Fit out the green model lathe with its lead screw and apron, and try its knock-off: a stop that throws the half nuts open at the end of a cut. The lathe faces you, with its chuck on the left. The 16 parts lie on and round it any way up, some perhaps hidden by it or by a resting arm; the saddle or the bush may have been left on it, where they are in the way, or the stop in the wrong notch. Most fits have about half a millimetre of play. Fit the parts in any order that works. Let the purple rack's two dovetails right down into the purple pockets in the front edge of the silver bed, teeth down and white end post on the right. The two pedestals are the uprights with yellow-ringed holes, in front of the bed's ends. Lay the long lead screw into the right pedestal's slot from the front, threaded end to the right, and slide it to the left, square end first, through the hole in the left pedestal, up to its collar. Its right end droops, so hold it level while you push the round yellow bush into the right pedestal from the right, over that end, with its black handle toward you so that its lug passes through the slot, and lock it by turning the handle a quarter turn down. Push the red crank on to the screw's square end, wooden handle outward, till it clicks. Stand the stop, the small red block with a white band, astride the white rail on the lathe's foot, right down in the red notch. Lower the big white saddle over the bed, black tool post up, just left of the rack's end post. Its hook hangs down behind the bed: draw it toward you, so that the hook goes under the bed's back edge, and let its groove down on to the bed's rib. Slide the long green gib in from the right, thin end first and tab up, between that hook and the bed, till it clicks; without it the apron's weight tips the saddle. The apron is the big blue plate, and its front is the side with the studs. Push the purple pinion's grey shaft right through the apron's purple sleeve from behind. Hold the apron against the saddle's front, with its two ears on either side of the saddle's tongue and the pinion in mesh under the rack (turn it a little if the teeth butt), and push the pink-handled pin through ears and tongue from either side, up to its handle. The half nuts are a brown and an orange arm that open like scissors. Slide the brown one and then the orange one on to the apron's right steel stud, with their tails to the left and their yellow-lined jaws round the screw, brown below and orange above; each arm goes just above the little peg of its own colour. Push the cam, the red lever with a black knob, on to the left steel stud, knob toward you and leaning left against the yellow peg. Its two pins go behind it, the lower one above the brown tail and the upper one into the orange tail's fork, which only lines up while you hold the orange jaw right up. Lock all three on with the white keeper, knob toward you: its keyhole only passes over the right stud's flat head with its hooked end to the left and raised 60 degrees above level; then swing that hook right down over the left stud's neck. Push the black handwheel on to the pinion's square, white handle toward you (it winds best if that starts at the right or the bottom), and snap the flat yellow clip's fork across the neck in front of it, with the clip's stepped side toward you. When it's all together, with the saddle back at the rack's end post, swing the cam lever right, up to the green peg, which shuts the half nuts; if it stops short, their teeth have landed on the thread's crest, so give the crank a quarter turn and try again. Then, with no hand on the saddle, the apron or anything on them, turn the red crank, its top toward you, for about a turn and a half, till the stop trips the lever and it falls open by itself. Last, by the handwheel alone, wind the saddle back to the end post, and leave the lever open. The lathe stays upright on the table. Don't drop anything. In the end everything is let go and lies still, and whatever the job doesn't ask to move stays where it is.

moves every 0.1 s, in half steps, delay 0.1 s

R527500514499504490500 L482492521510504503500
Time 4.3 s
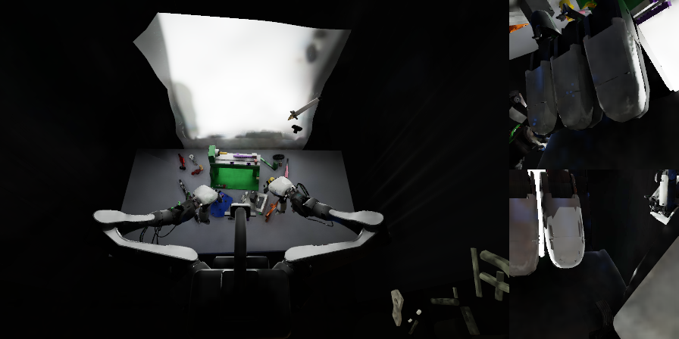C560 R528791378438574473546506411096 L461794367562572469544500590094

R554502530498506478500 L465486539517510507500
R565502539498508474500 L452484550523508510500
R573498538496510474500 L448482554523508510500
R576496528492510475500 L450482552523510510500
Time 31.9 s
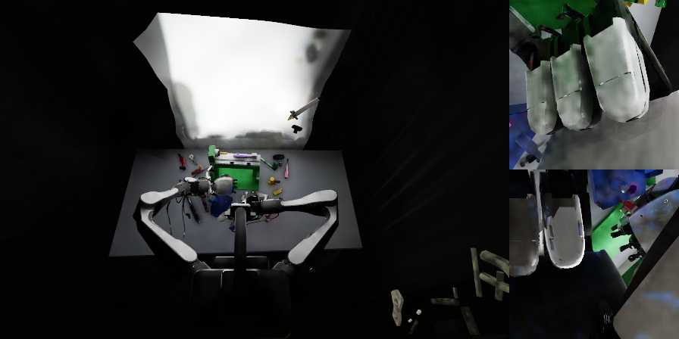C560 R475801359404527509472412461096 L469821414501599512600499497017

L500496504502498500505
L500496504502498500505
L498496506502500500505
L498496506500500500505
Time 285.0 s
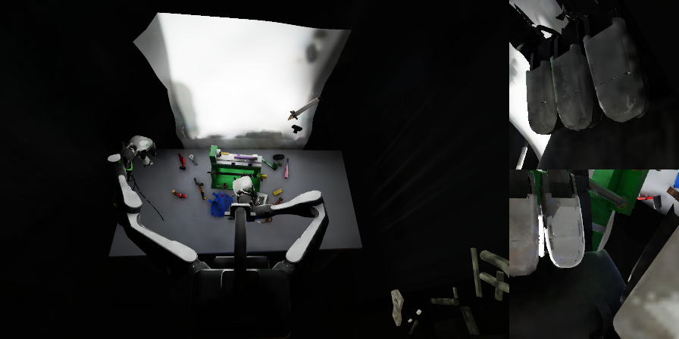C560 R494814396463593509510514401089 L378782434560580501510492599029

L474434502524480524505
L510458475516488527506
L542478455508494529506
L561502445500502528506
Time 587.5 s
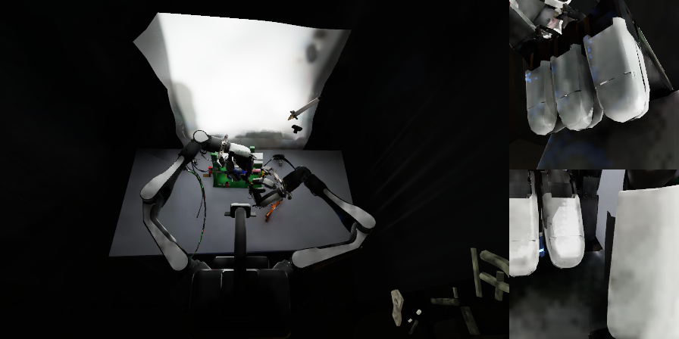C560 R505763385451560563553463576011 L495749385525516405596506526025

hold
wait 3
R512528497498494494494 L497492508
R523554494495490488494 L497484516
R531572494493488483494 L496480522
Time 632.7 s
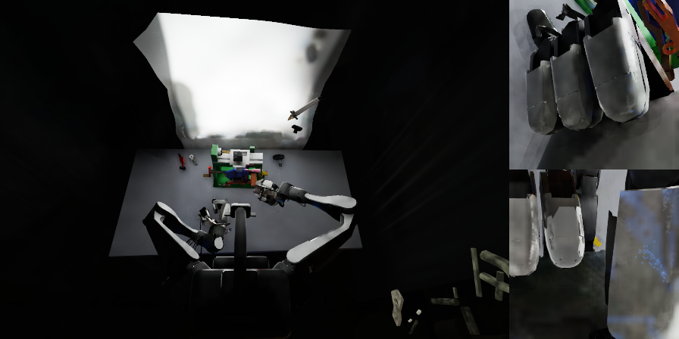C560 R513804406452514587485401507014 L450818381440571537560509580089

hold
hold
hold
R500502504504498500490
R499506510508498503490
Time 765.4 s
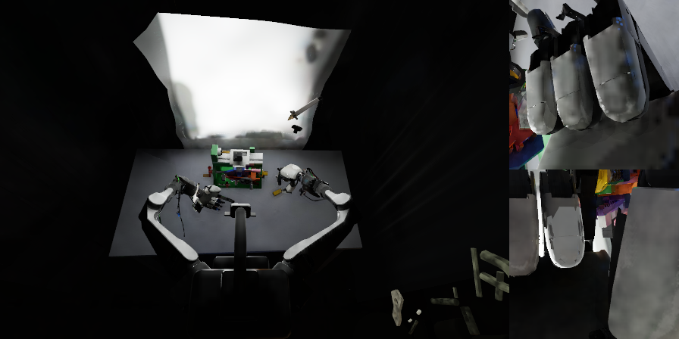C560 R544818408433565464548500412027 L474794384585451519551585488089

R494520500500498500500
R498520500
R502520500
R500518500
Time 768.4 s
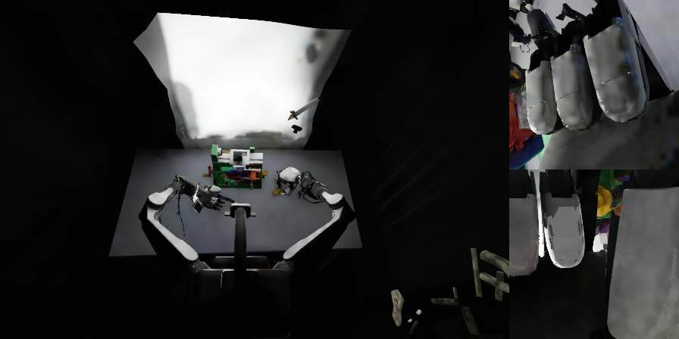C560 R544824409432564464549502413017 L474794384585451519551585488089

R500504498
R500506498
R500506498
R500504498
R500504498
R500504498
R500506498
R500504498
R500504498
R500506498
R500506498
R500476500 L514488495484500495500
R500446500498502500490 L531476490469500490500
R493424489493500508490 L537472487467502487492
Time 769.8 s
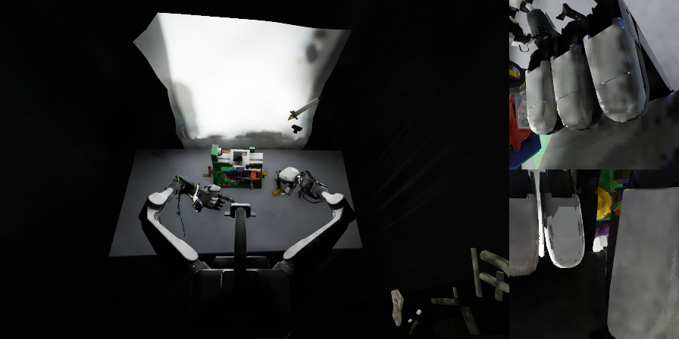C560 R543823407435565461549498413017 L475792384584452526553583481089

R489412485489498515490 L537476485469504488492
R493428489493498513490 L527484488477504492495
R487436485489496515490 L525484490479502492487
R478434472482494519490 L525482492475502492488
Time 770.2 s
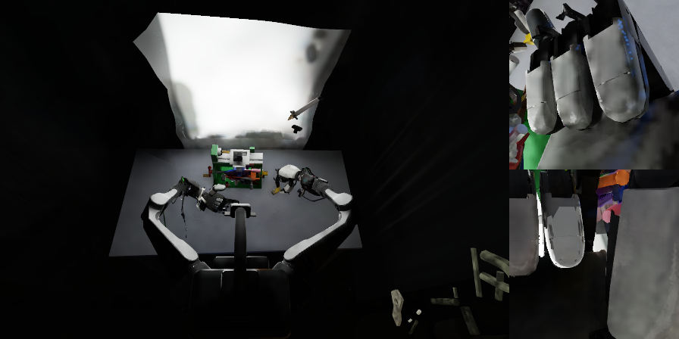C560 R540811404430555455551494414017 L481789382581453534557574466082

R476434476486494519490 L525482490477502492492
R474434472484494521490 L527482488477502492486
R476432470480494521490 L527480490473502492488
R480438474484494519490 L525482490477502492492
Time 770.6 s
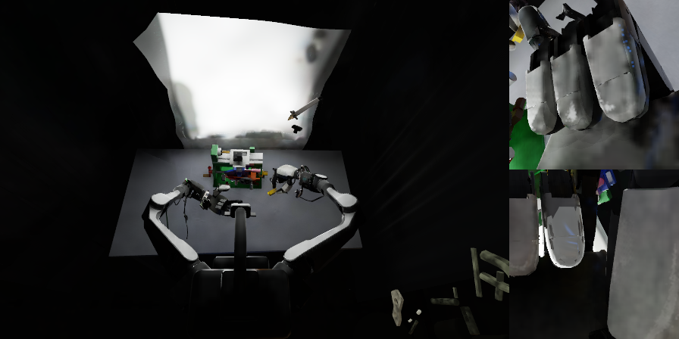C560 R534801397426538445556488418017 L485785381579456542561564453066

R478436474484494519490 L525482488477502492486
R474432468480494521490 L527482488473502492488
R476438470484494519490 L525482488477502492492
R478438468482492519490 L525484488477502492486
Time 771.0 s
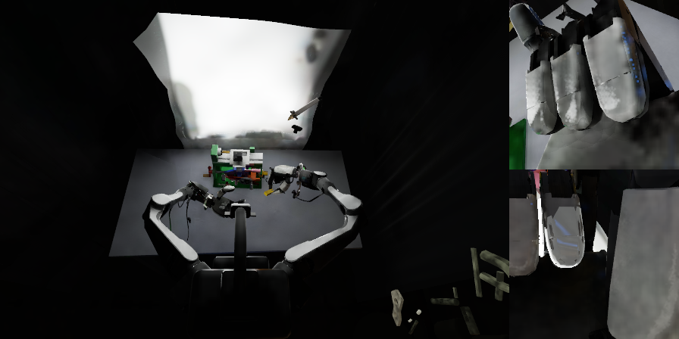C560 R528791392425522438560485422017 L490782380577460549563552443054

R477434466478492520490 L525482488473502492488
R478440470484494521490 L523482488477502492492
R491464483493496511490 L527480486473502492486
R503480492 L533478489467502489488
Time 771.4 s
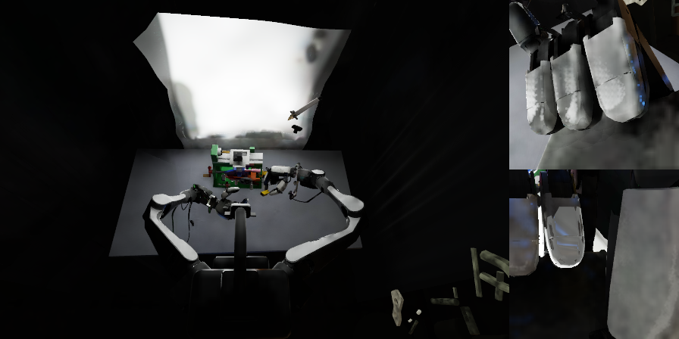C560 R523783386426507433565482427017 L494778379576466556565538435039

R506486498 L535474487465502489490
R506488500 L537474485465502489495
R506488500 L537472483465502489500
R506488500 L537474485463502489500
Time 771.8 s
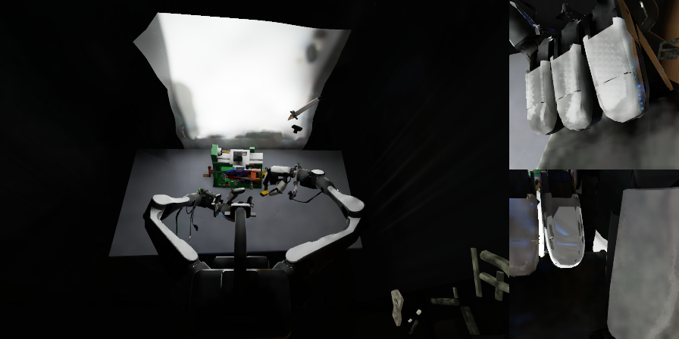C560 R523782386426507433566482427017 L501773378574476563567516428030

R506490500 L523484488479502492500
R504494500 L521486488480502494500
L523486490478502494500
L523482490478502494500
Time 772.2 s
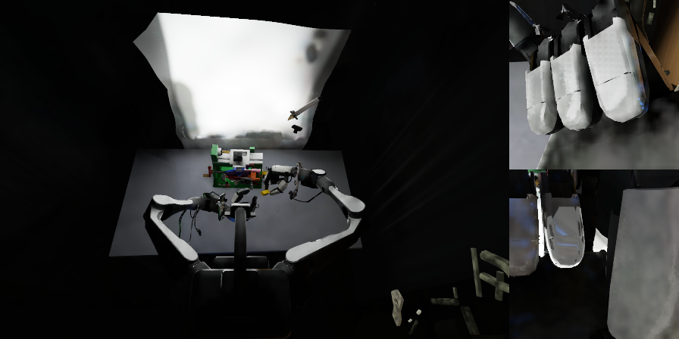C560 R524781386426506433565483426017 L505770376573483566567500426030

L515490493486500497500
L513490493490500497500
L512492495488500497500
L512490495486500495500
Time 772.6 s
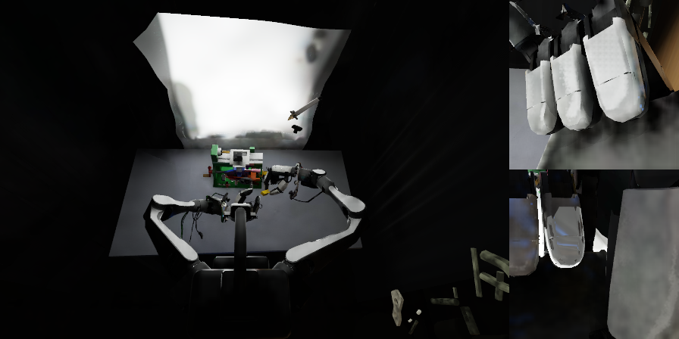C560 R524781386426506433565483426017 L508768375573488567567491426030

L512490495486500495500
L515490493486502497500
L515492493488502497500
L508496497
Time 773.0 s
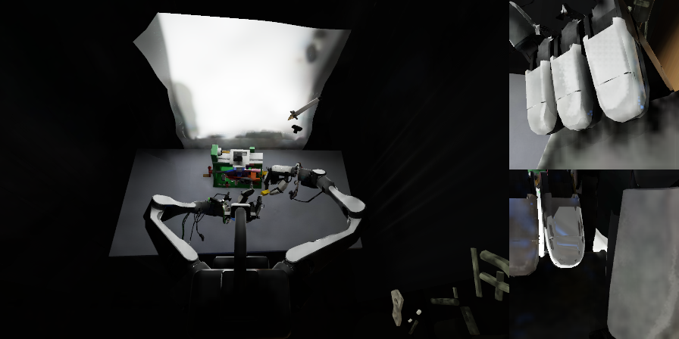C560 R524781386426506433565483426017 L510766374573492568566483427030

L504500498
hold
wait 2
L511518507508498497500
L519534514514496495500
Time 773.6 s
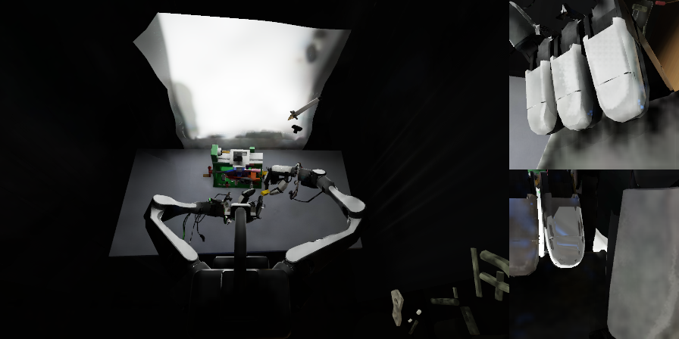C560 R524781386426506433565483426017 L511766374573490568566483427030

L523540516512498497500
L521532516508500497500
L519522516
L515518513
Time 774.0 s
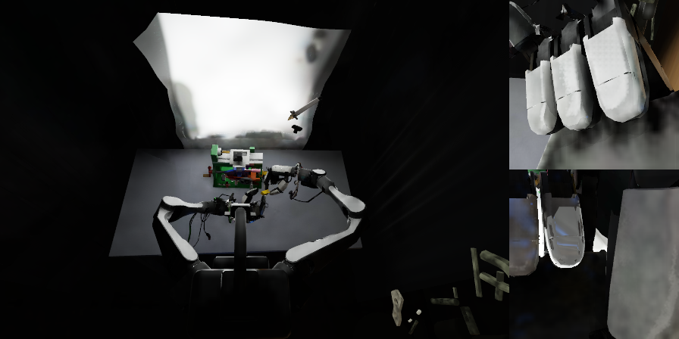C560 R524781386426506433565483426017 L515773378571484568567486427030

L511512507
L510510507
L507508509
L509508509
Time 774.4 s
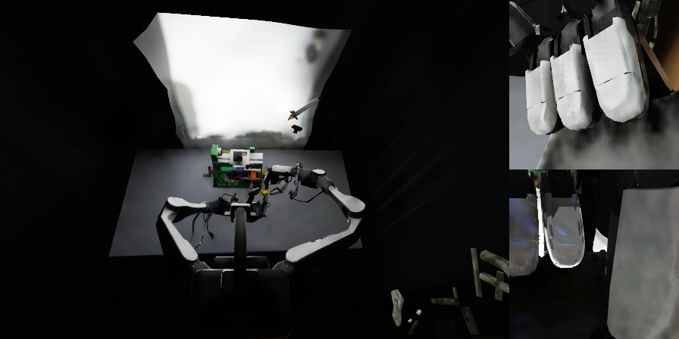C560 R524781386426506433565483426017 L517775379571485568567486427030

L509508509
L508508507
L504504504
hold
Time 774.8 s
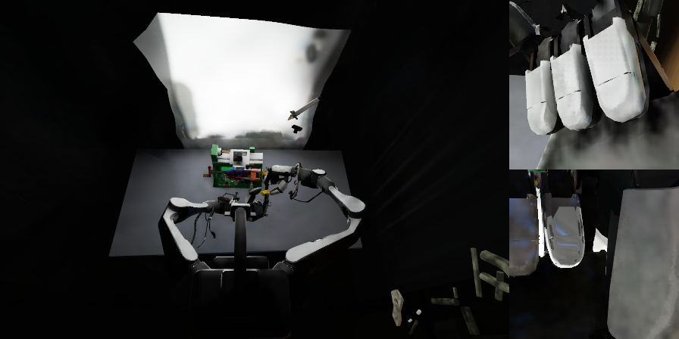C560 R524781386426506433565483426017 L518776381571484568567486427030

hold
hold
hold
L498502498
L494502496
L496502496
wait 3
L498500500500498500472
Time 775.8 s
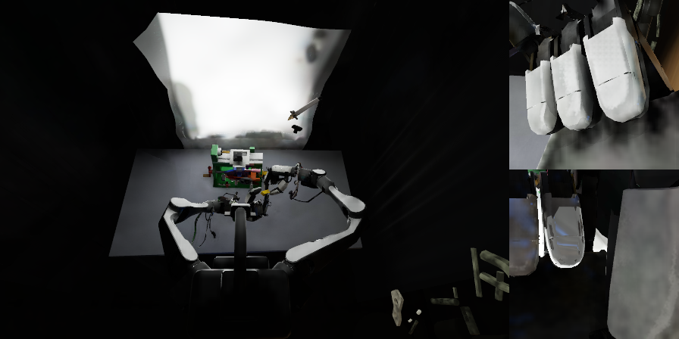C560 R524781386426506433565483426017 L518776381571484568567486427029

L498500500500498500472
L498500500500500500486
L498502500500500500486
L500502502500498502486
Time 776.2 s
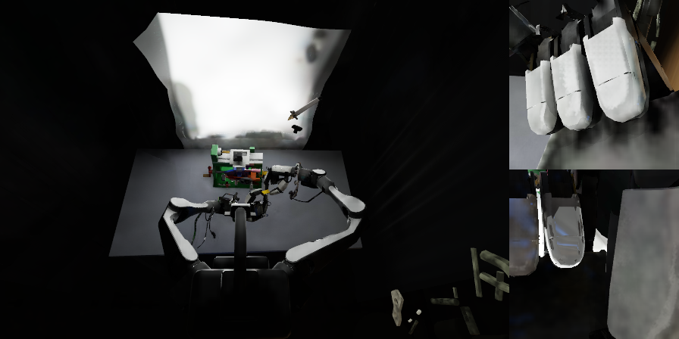C560 R524781386426506433566483427017 L518776380571484568567486427018

hold
hold
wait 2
R500500500500500500524
R500500500500500500524
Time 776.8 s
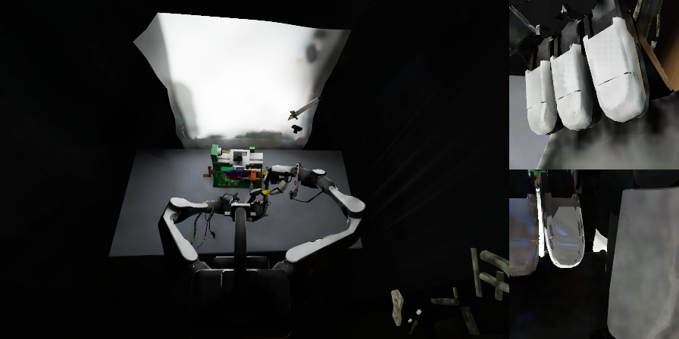C560 R524781386426506433566483427017 L518776380571484568567486427018

R500500500500500500517
R500500500500500500511
R500500500500500500508 L502496498
R500500500500500500506
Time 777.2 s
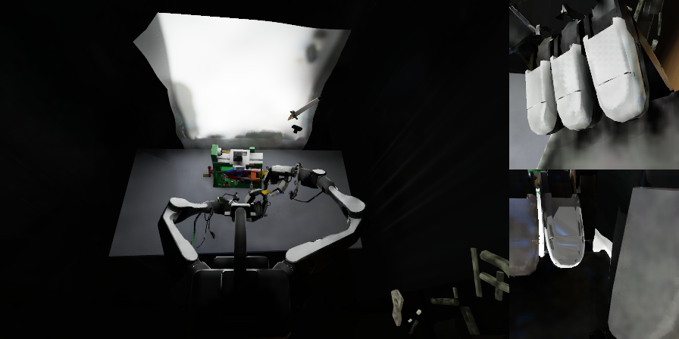C560 R524781386426506433566483427029 L517777380571485569568487427018

R500500500500500500505
R500500500500500500505
R500500500
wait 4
R505490508 L487496493488492503490
R513480517 L473490486473482508490
R525466534 L465488481467480511490
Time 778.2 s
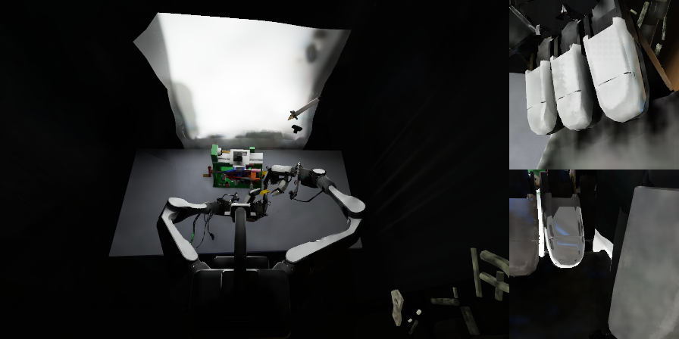C560 R524779387427505432566482427030 L516776380566491574573482433018

R537458545 L465490483467484511490
R525470534 L479492490481490507490
R516492523497502492508 L478496496482490505490
R511510515489500481508 L474502504471486508490
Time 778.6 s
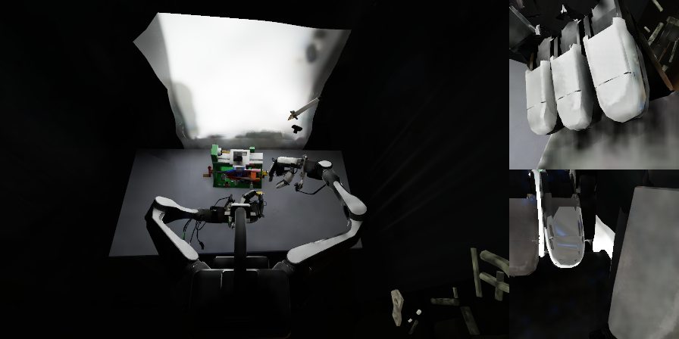C560 R531774393426506433565479427031 L511774379558508581580476445018

R503524512486498475525 L467504509467482509490
R499528510484498473524 L467502513469482510490
R498536504482496471536 L468506522469484510490
R494534502480496470529 L468508530469484510490
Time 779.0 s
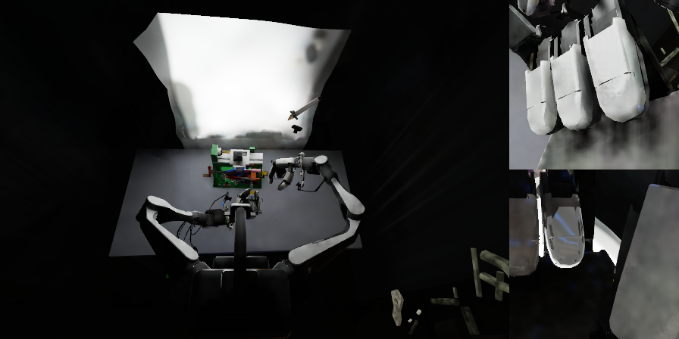C560 R532780393429512430560457432053 L504776383547531583587470462018

R494536502480496468538 L467512540469482510490
R494536502482494471531 L468514546471480510490
R494534502482494473521 L470516552473482508490
R494528500484496477512 L474516550477486508490
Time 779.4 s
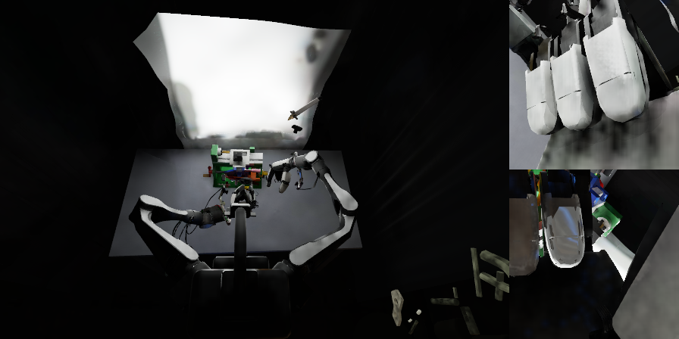C560 R532787393434518427548436441084 L498780391534552579593468481018

R492522501487496481508 L476512544483488507490
R494518500491498485506 L481510539488490505490
R496516500493498489505 L485510533490492505490
R496512500493498491500 L488510529492492505490
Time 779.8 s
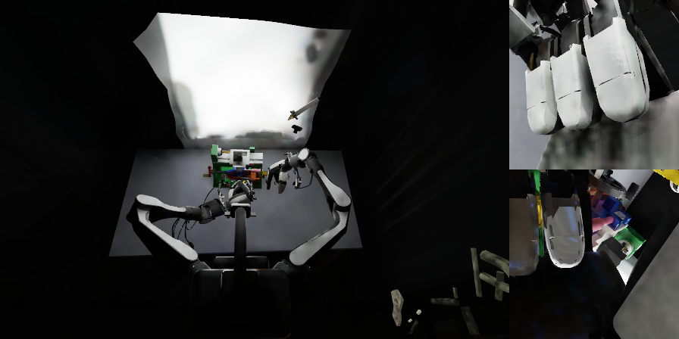C560 R532791393437520425542427446088 L495783398527562574595470491018

R498510500493498491500 L490506523494494504490
R498510500494498494500 L492504519496496502490
R498508500496500494500 L493504517496496502490
R498508500496500494500 L493506517
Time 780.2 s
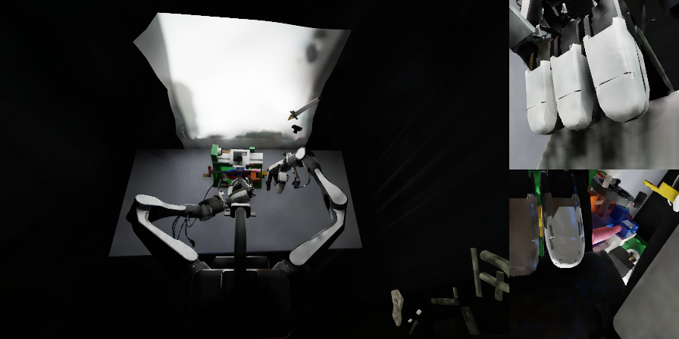C560 R532793393438520424538423449088 L494784402523565572596472495018

R500508498496498494500 L493504517496496502490
R498508498496498494500 L493504517496496502490
R498504500 L497502510
L498500506
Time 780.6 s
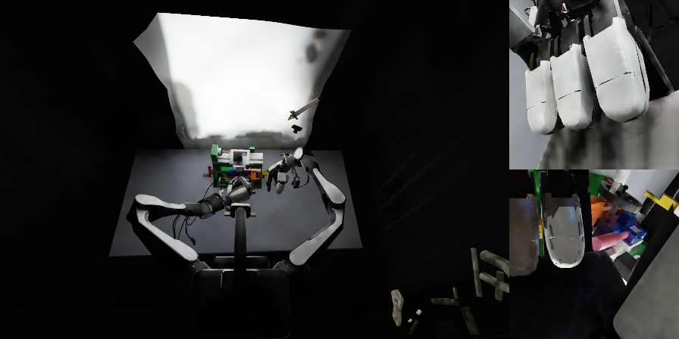C560 R532794393440521423535421450088 L493785404521567571596472497018

hold
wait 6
L504506500
L508512501500502498490
L506510498
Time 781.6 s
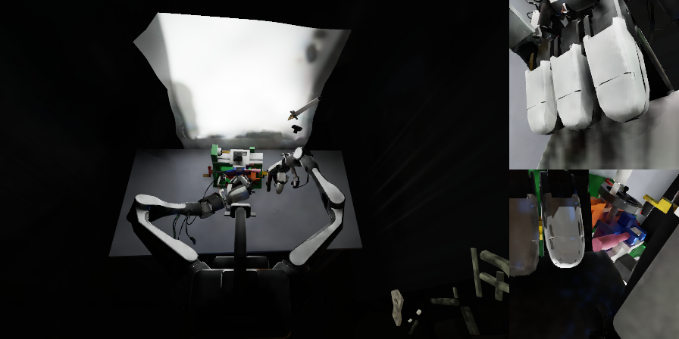C560 R532794393440521423535421451088 L493786405521567571596472498018

L506510500
L506512502
L506510502
L504512502
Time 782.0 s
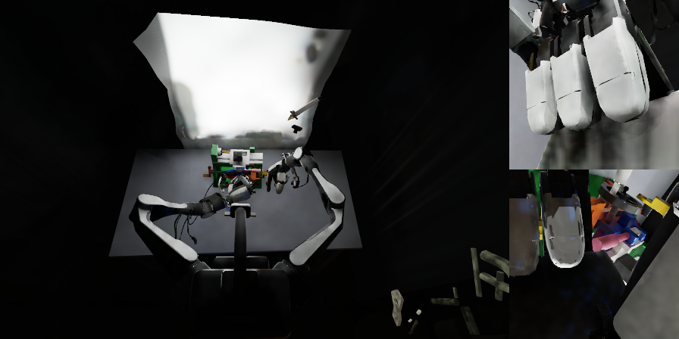C560 R532794393440521423535421451088 L494787406522567571596472497018

L504514502
L504512502
L504506500
hold
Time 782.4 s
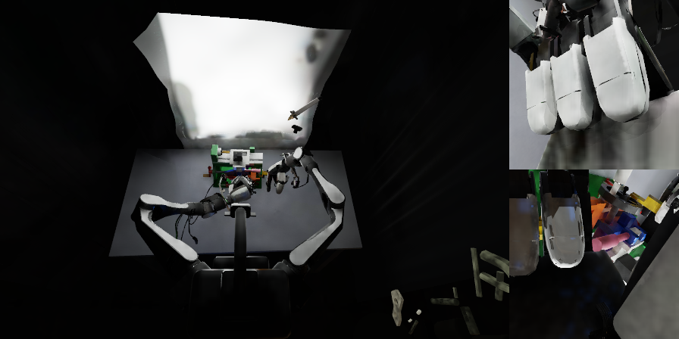C560 R532794393440521423535420451088 L494789406522567571596472497018

hold
hold
L500504498506502500490
L502508500512504501490
L502512500508502501490
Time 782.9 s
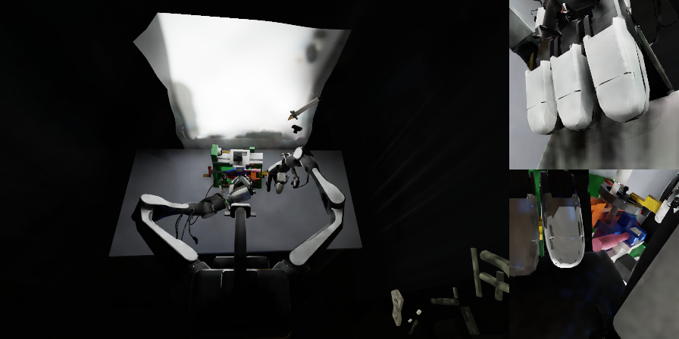C560 R532794393440521423535420451088 L494789406523564573596472495018

L502512502
L500506502
L496504502
L498502500
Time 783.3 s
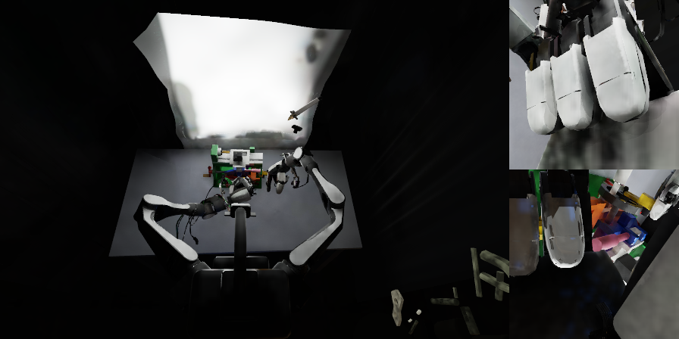C560 R532794393440521423535420451088 L494791406523563574596472494018

L504502500
L504504500
L500506498
L498506500
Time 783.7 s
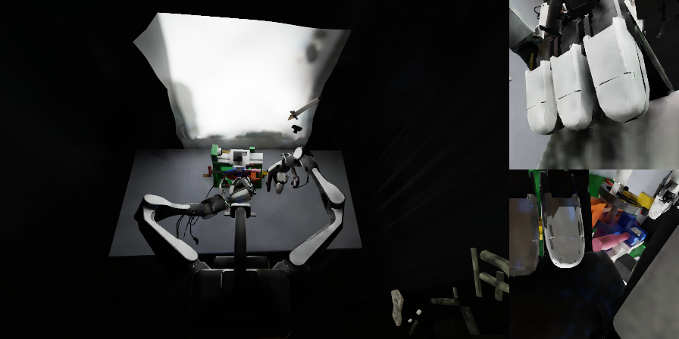C560 R532794393440521423535420451088 L495791406523563574596472494018

L500506502
L502506500
L502504500
hold
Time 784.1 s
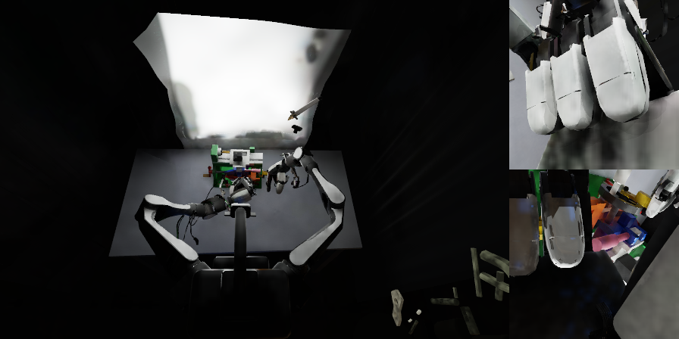C560 R532794393440521423535420451088 L495792406523563574596472494018

hold
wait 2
L502506500
L502510500498500498490
L502512500
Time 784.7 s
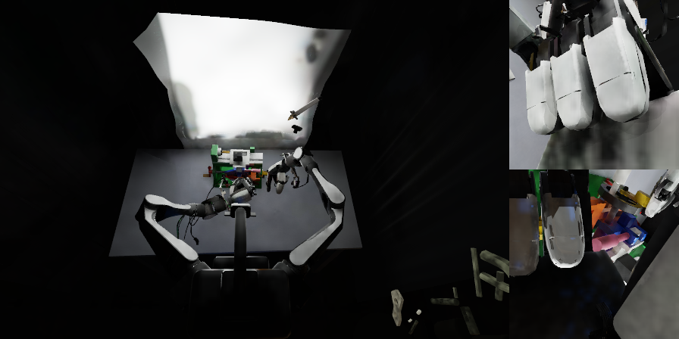C560 R532794393440521423535420451088 L495792406524563574595471494018

L504514500
L504512500
L502508500
L500504500
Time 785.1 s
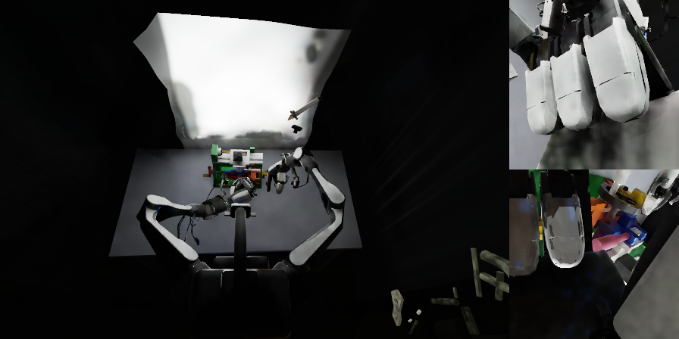C560 R532794393440521423535420451088 L496794406524563574595471494018

L500504500
L500504500
L500504500
L500504500
L500504500
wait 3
L500498500
L498490500
L498492500
L496494500
L498494500
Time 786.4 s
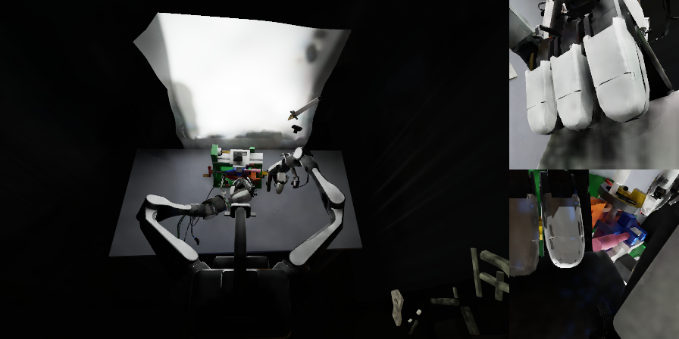C560 R532794393440521423535420451089 L495794407524564573596471494018

L498494500
L498494500
L498494500
L500494500
L500494500
L500496500
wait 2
L500498500500500502521
L500498500500500502521
L500500500500500500517
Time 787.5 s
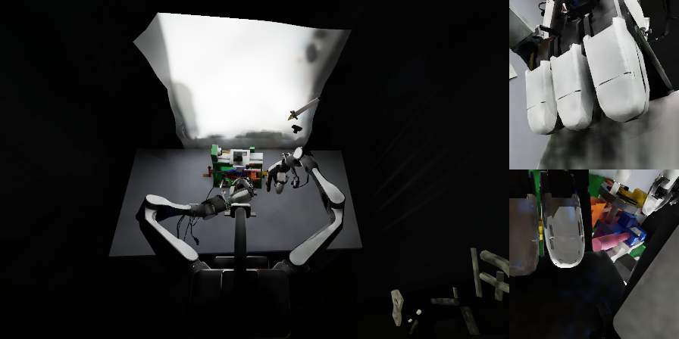C560 R532794393440521423535420451089 L495794406523564573596472495023

L500500500500500500510
L500500500500500500507
L500500500500500500505
hold
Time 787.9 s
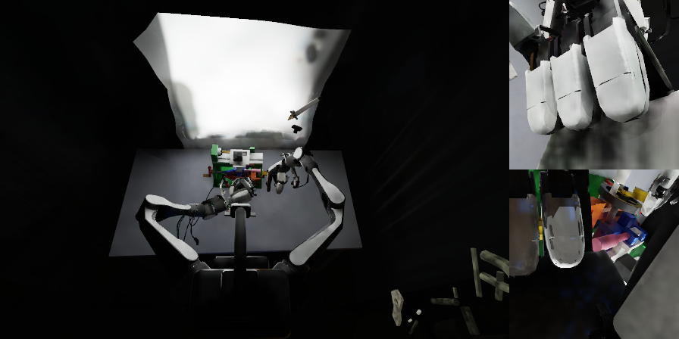C560 R532794393440521423535420451089 L495794406523564573596472495028

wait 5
L496486496
L491472491
L483450483
L478434478
L485452487
